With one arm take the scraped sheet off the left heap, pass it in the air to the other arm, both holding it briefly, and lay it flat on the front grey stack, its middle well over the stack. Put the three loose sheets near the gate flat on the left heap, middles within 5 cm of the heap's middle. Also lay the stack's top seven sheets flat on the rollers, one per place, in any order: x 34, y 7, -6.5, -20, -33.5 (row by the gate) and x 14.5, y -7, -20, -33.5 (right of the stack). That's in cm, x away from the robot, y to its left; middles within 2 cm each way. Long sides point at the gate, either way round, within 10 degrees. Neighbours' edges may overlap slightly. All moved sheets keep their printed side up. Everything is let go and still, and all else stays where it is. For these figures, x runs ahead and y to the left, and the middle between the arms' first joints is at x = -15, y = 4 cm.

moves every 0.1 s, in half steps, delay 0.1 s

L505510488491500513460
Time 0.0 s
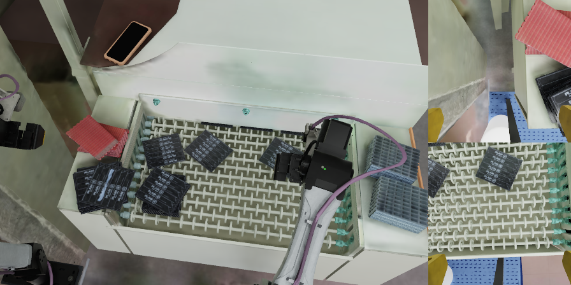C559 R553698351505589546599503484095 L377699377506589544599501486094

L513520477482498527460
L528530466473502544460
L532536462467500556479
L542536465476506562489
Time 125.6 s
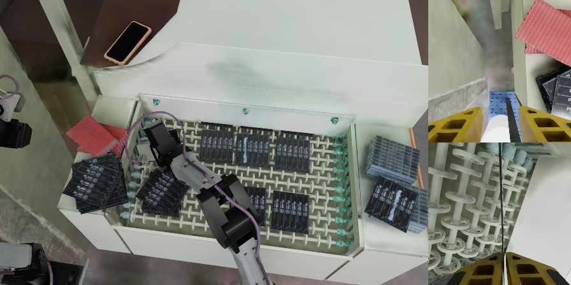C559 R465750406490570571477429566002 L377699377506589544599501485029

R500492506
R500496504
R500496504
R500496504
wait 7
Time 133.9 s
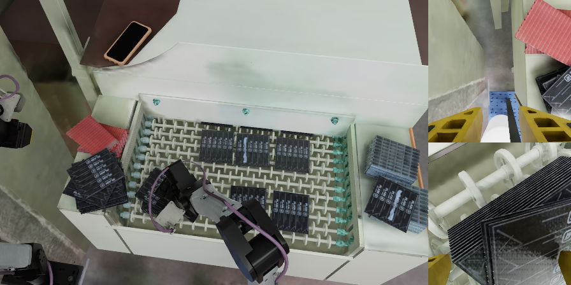C559 R469766359464590525422456545088 L377699377506589544599501485029

R550516471500494494500
R569514456496496492500
R583514447493498490500
R581514449491502491500
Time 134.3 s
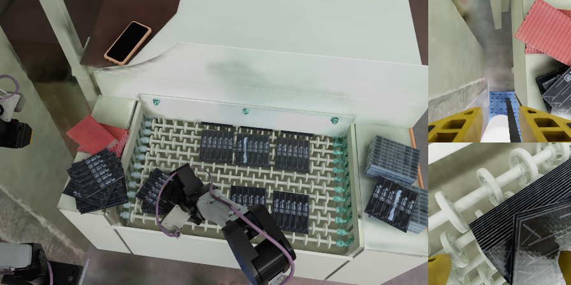C559 R474766357463589527422454542088 L377699377506589544599501485029

R573514451489502491500
R546504467492504495500
R527496482494506498500
R488480505503504510500
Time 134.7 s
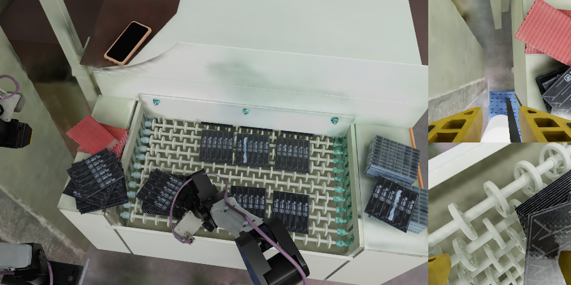C559 R482766352464589527422456544088 L377699377506589544599501485029

R462462526511504521500
R452462531513504523473
R448462535515502523473
R461474522509500515463
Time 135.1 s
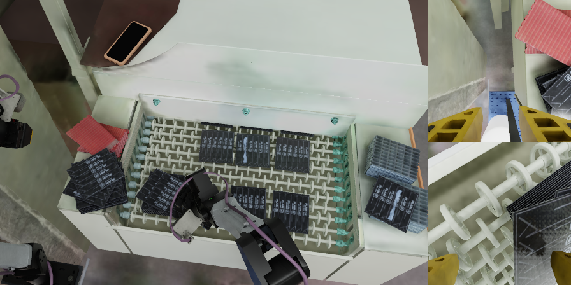C559 R480764354460587529425451545062 L377699377506589544599501485029

R477484512504500508477
R488480505507500514460
R496472502513500523461
R506458496518502531475
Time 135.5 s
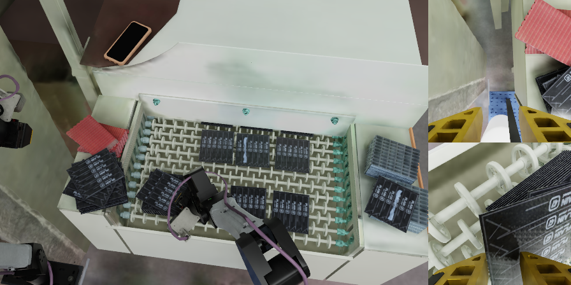C559 R476761356454582533428443541020 L377699377506589544599501485029

R523470479512502529486
R529466476508502528490
R527454480510502527492
R529436484507502522493
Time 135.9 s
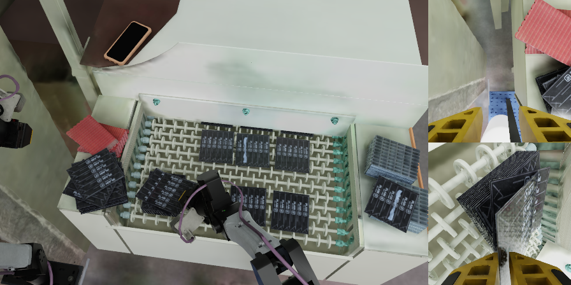C559 R478752355440568542440427533006 L377699377506589544599501485029

R531426486503500516495
R519444489501500510500
R506464494500498506500
R496478496
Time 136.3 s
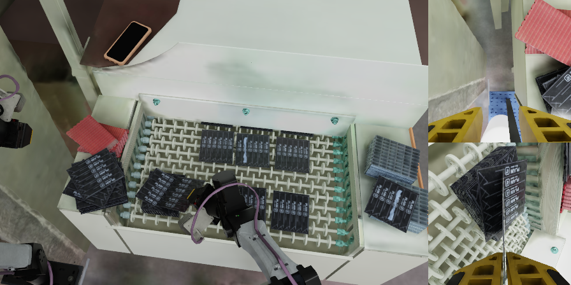C559 R483744353436563544446422533003 L377699377506589544599501485029

R494480502
R494480500
R494480500
R494482502
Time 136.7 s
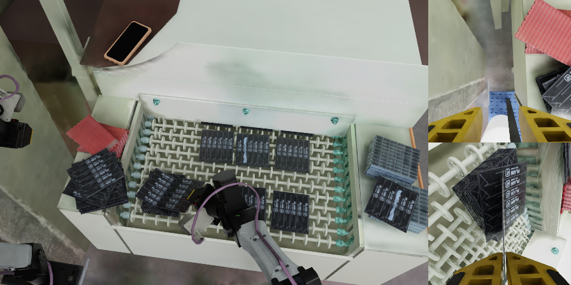C559 R483744353436564543446423533002 L377699377506589544599501485029

R496484504
R496484506
R496486506
R496488506
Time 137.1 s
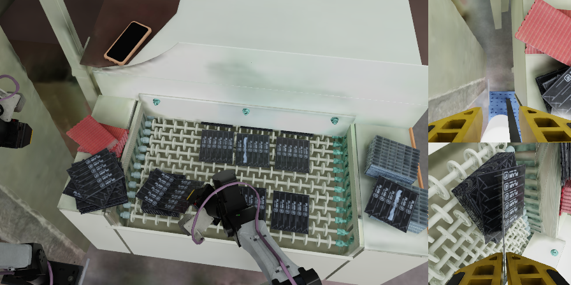C559 R483743352435563543446423533002 L377699377506589544599501485029

R498492506
R500496506
R500496504
R498496504
R498498504
R498498504
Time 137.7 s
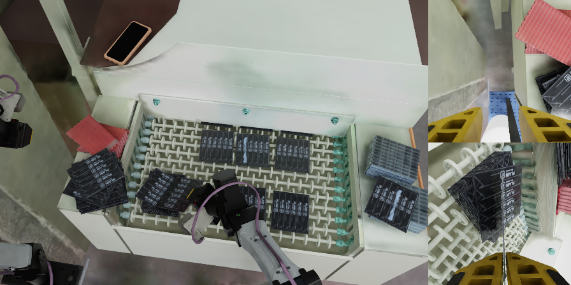C559 R483742353435562543446422532002 L377699377506589544599501485029

hold
hold
hold
hold
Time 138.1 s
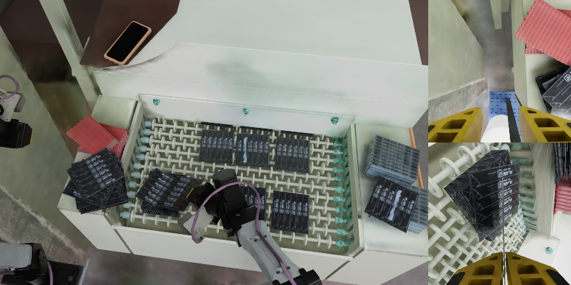C559 R483741353435562544447421531002 L377699377506589544599501485029

hold
R504492534496528500507
R506482568492556499500
R505468604492586499500
R504464624492604501500
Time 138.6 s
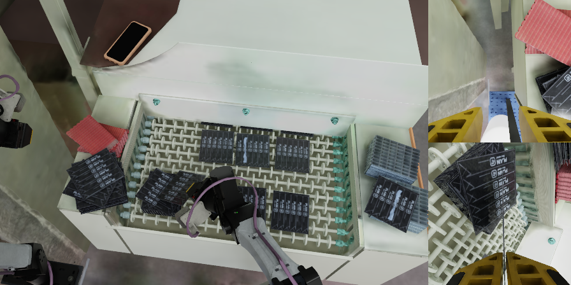C559 R482739358441563551451422539002 L377699377506589544599501485029

R504478622494610498500
R509494614496610494500
R512514599495608488500
R518526589493604484500
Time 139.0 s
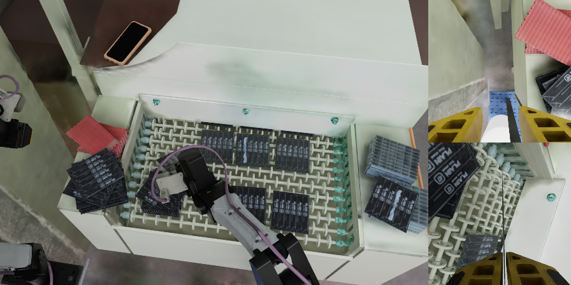C559 R476734379472564571476423560003 L377699377506589544599501485029

R517534583495598484500
R517536577499592484500
R503548572499574486500
R488556571497560488500
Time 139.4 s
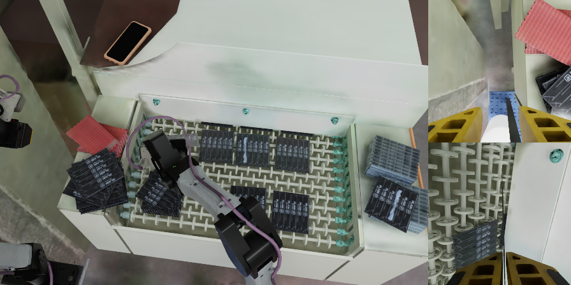C559 R472737393501566575497425566003 L377699377506589544599501485029

R482566565497542490500
R478572562497532490500
R483562545499520492500
R482548539502514494500
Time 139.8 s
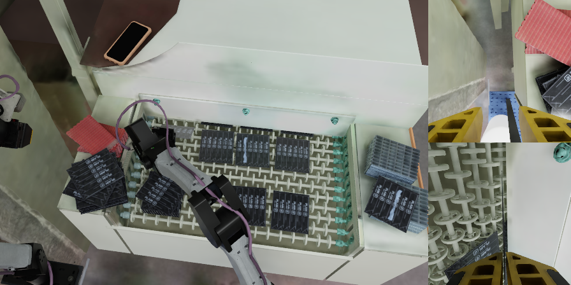C559 R465745407514566574510425565003 L377699377506589544599501485029

R493542520501508492500
R499538512503506492500
R508536499501506492500
R512534495499506492500
